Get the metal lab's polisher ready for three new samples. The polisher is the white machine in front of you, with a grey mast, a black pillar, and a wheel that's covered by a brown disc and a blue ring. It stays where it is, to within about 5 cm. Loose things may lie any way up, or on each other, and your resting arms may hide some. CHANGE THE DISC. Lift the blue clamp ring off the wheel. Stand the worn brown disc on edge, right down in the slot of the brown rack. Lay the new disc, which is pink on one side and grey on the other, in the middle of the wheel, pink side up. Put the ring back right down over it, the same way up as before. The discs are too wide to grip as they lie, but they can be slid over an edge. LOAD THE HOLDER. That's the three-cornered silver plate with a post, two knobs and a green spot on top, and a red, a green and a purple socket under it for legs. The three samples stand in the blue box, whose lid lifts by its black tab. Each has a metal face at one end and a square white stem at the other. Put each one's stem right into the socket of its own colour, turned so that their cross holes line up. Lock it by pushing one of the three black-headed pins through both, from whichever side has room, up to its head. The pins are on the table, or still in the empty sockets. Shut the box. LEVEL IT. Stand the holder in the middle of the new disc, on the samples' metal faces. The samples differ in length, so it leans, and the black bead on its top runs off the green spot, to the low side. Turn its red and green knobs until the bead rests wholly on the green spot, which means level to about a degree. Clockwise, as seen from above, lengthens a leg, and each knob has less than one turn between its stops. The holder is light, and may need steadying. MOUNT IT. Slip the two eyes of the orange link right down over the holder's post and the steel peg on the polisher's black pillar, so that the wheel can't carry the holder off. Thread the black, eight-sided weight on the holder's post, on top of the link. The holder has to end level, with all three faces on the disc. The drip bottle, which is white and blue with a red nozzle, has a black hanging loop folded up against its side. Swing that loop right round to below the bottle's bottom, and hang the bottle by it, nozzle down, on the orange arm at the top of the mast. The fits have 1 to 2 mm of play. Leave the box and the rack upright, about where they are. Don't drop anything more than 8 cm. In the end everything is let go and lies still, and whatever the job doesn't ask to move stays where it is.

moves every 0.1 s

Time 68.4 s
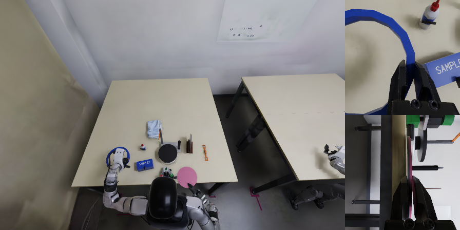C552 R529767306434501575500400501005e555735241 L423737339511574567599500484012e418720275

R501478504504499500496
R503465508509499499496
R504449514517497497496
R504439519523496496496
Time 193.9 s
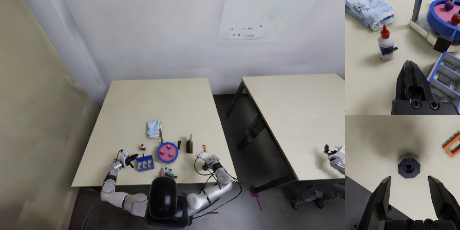C552 R563760330490599506569502572050e569692291 L438744348565539565571500429000e417705281

L515496470496502502500
L514503468496502502500
L514509468497502503500
L512513470497502504500
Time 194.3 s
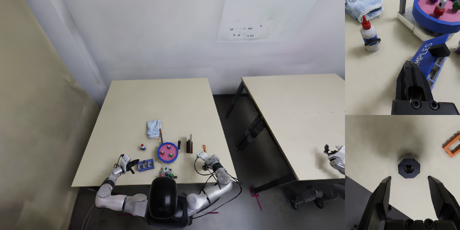C552 R563760330490599506569502572050e569692291 L442744337565544562570498429000e416699275

L510521475496501504500
L508524480496501504500
L505520486497501503500
L504519491498501503500
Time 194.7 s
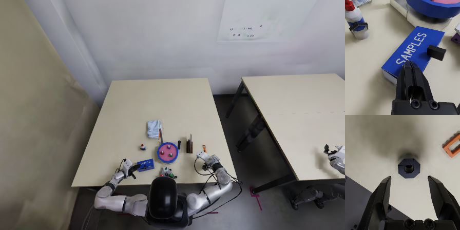C552 R563760330490599506569502572050e569692291 L444750332563549561570498429000e416698273

L503518494
L502517495
L499512497
L499508497
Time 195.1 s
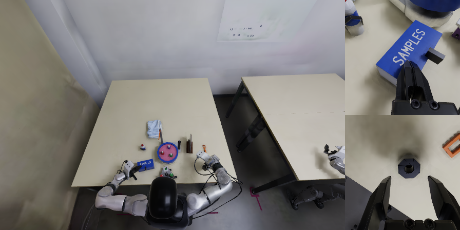C552 R563760330490599506569502572050e569692291 L445754331563549560570499428000e416700274

L499506497
L500505497
L500497497
L500489497
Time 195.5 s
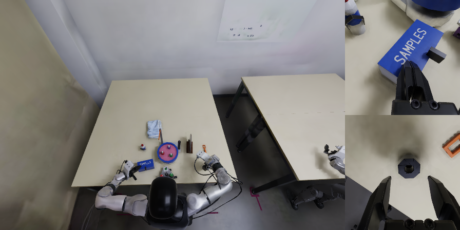C552 R563760330490599506569502572050e569692291 L444753331562550560570499429000e416700274

L501490497
L502495499
L502501499
hold
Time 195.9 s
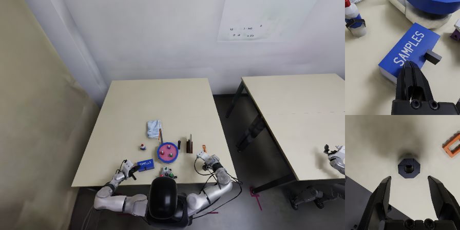C552 R563760330490599506569502572050e569692291 L444751330562550560570499428000e416697273

hold
R499497492503502507494 L496490496
R498494484505504514494 L492480491
R494489476509506522500 L493482493
R487485475512504525500 L500491497
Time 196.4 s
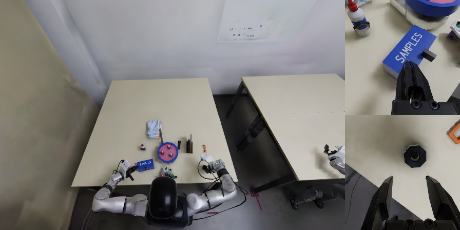C552 R565757324476596515574508567045e572691281 L442746328562551560570499429000e417693270

R480479473516502528500 L502499500
R473475472519499530500
R462472473520495531500
R455470475522491530500
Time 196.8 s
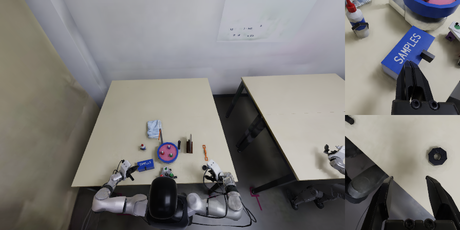C552 R560750316451581533572516568045e573689264 L442746328562550560570499428000e417693270

R446471480523490526500
R443473483524491524500
R442483489521495519500e497493497
R444489494519499516500
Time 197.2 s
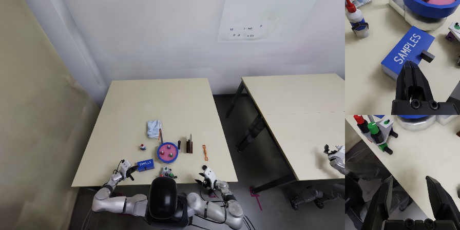C552 R540741310428551547560513579045e571688257 L442746328562550560570499428000e417693270

R446498500515502511500
R448508500511504508500
R449520500506503505500
R449526499504502504500
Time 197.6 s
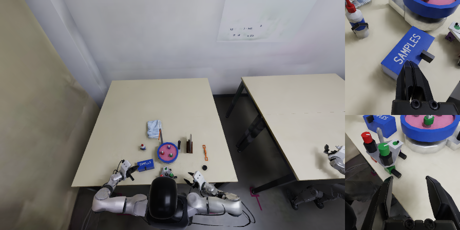C552 R522745312425538554560506579045e574693270 L442746328562550560570499428000e417693270

R454525498503500503500
R459521498502499502500e494540540
R473514501503500500500e495530518
R479507503504500500500
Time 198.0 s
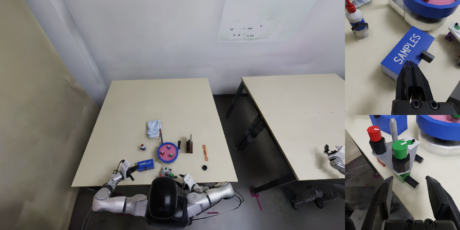C552 R508753311424536554559505580045e573705286 L442746328562550560570499428000e417693270

R486499502504498501500
R492501498
R494502497500499500500
R491503496
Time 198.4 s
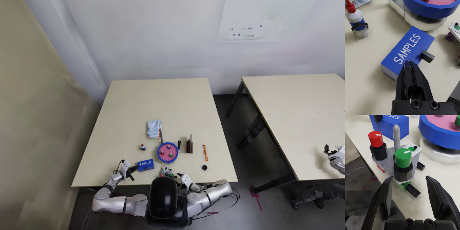C552 R506753313423534555559502581045e572707288 L442746328562550560570499428000e417693270

R493502495
R496502495
R498501495
R498500494
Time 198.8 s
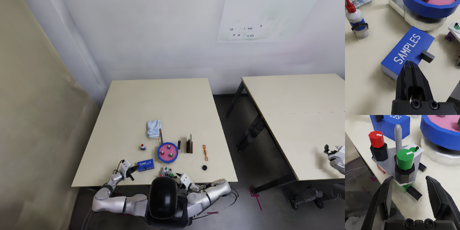C552 R504754313423534555558501581045e571709289 L442746328562550560570499428000e417693270

R498500494
R499500494
R499500494
R498500494
R498500494
R498500494
R498500494
R498500494
R498500495
R499500496
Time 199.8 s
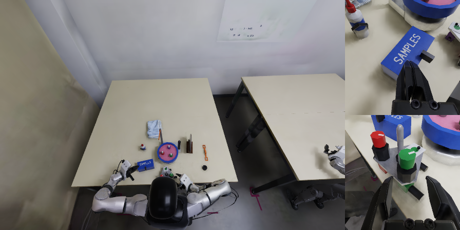C552 R504754312423534554558502581045e571709289 L442746328562550560570499428000e417693270

R500500497
R499500497
R500500498
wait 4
R495503501
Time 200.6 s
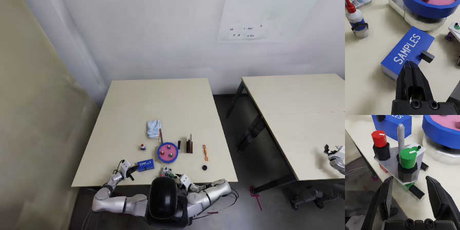C552 R504754312423534554558503582045e571709289 L442746328562550560570499428000e417693270

R491505504500501499500
R492505505
R495505508500502498500
R495504508
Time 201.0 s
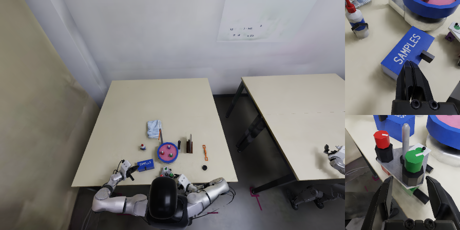C552 R501755312423534553557503582045e569711291 L442746328562550560570499428000e417693270

R494504508
R496503508
R496503508
R495503509
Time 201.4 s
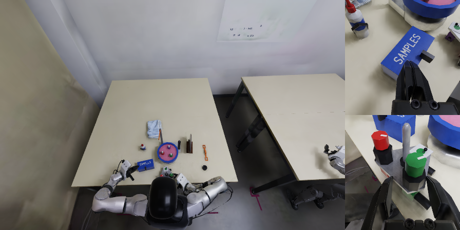C552 R499757313423535553557503582045e568713293 L442746328562550560570499428000e417693270

R494503509
R497501508
R499500506
R501500504
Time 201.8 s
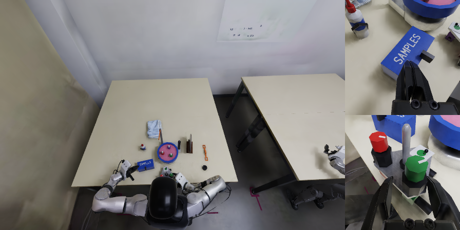C552 R497757314423535553558503582045e567714295 L442746328562550560570499428000e417693270

R500500504
R500499504
R500500504
R500499504
R500499504
R500499504
R500499503
R500499503
R500499503
R500499503
R500499503
R500499503
R500500502
hold
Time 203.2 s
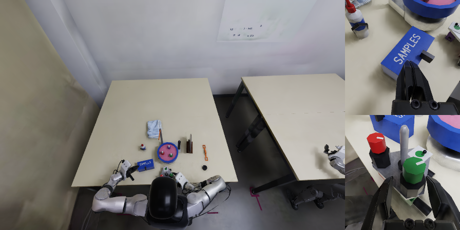C552 R497757315423535554558502581045e567714295 L442746328562550560570499428000e417693270

hold
R500500501500501499460 L511495495502507497528
R500500501500501499460 L522490490504513494528
R500500500500500500469 L534487482506521491520
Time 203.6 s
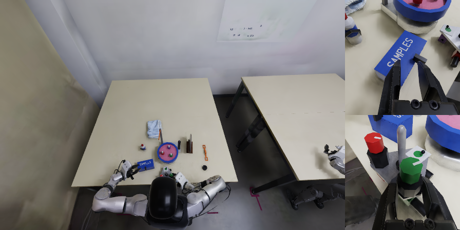C552 R498757316424535555559501581029e567714295 L447744327570546555563498422025e416694271

R499500499500499500472 L539488476506526489500
R499500499500499500472 L541497468504530489500
R500500500500500500472 L539505463502531490500
L534520463500528496500
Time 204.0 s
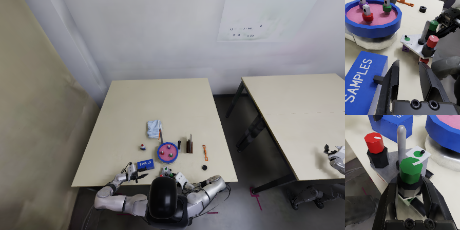C552 R498757316424535555559501581029e567714295 L462743316590532529532496405027e416699274

L528532466498524500500
L521538475497516506500
L515538484498509508500
L509530492498503509500
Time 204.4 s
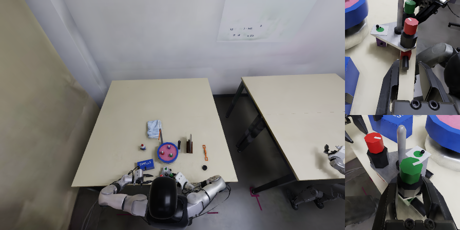C552 R498757316424535555559501581029e567714295 L469753309593535511514495401027e416706277

L506523497499501507500
L502514499499499505500
L502508499
L501507501500499503500
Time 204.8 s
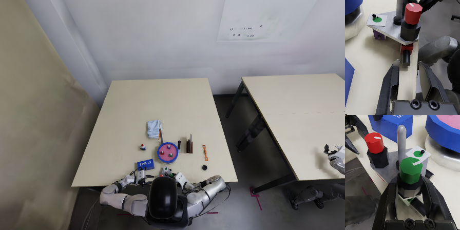C552 R498757316424535555559501581029e567714295 L471758309590541511514497401027e416709278

L502507502501499504500
L502506501500499503500
L502503499
L502501498
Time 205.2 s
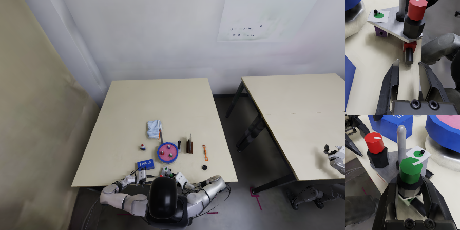C552 R498757316424535555559501581029e567714295 L471760310589544513515498401027e416709279

L501500498
L501500498
L501500498
L501500498
L501501498
L501501498
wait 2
L504505499499500502500
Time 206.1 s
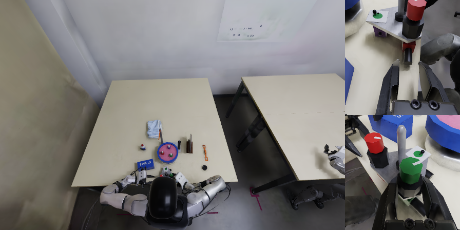C552 R498757316424535555559501581029e567714295 L471760309589544512515497401027e416709279

L507509499499500504500
L510511500499500504500
L509510500
L508508500
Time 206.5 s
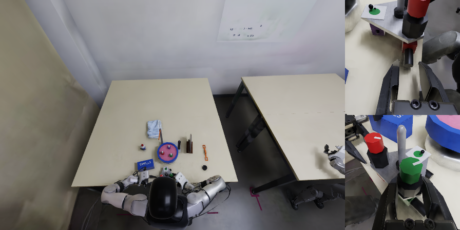C552 R498757316424535555559501581029e567714295 L474763310587547512515497401027e417711280

L506506500
L505506500
L505506501
L506506501
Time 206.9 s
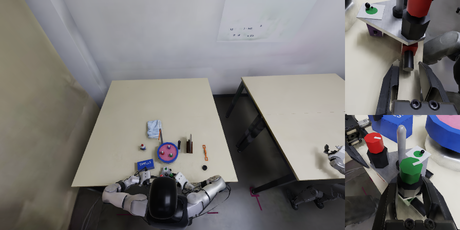C552 R498757316424535555559501581029e567714295 L476765310587547512515497401027e418712281

L505506501
L503504501
L501502501
hold
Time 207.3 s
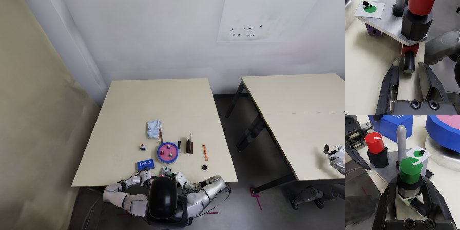C552 R498757316424535555559501581029e567714295 L477766310587547512515497401027e418713281

hold
L501501500500500500472
L500501500500500500472
L500500499500501500485
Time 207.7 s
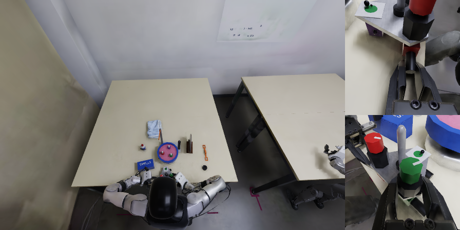C552 R498757316424535555559501581029e567714295 L477766310587548512516497401014e418713281

L500500499500501500487
L500500500500500500487
L500500500500500500487
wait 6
L496500499
L492500499
L488499498
L485499498
L489499498
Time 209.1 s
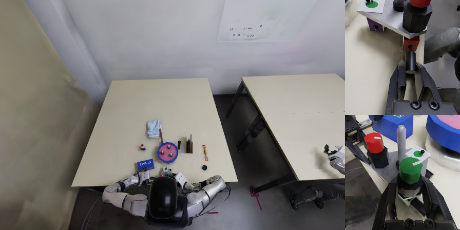C552 R498757315424535555559502581029e567714295 L474766309587548512514498401014e418713281

L490499499
L490499499
L489499499
L492499499
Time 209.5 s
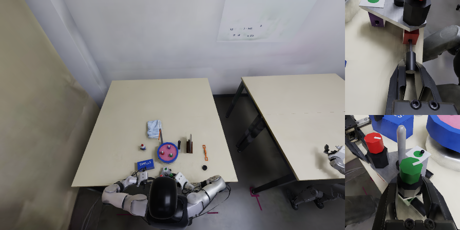C552 R498757315424535554559502581029e567714295 L471766309587548511514498401014e417712280

L492499499
L491499499
L490500499
L492500499
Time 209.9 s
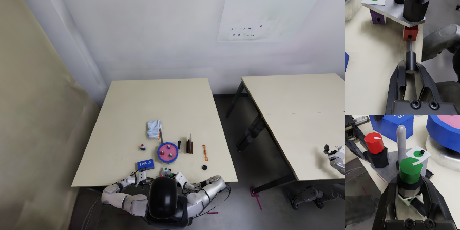C552 R498757315424535554559502581029e567714295 L469766309587548511514498401014e417712279

L495500500
L497500500
L497500500
L498500500
L498500500
L498500500
L498500500
L498500500
L498500500
L498500500
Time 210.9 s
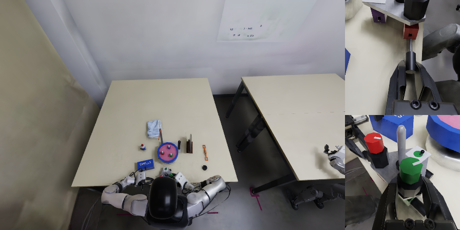C552 R498757315424535554559502581029e567714295 L468766309587548512515498401014e417712279

hold
hold
hold
hold
L495492499501501500490
